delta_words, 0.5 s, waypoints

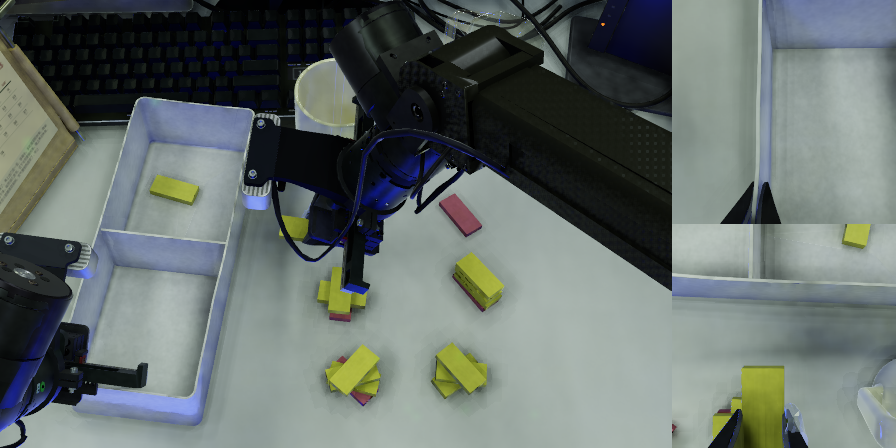R 10 615 363, -44 90 7, 8 -4 100, 19. L -196 651 264, 7 83 56, 99 0 -13, 2. Camera 711, 4 86 51, 100 -4 0

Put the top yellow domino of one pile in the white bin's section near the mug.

R left 103 up 9 away 50 tipnear 1 cw 4 tipleft 5 close 12 L right 0 tipaway 0 close 2
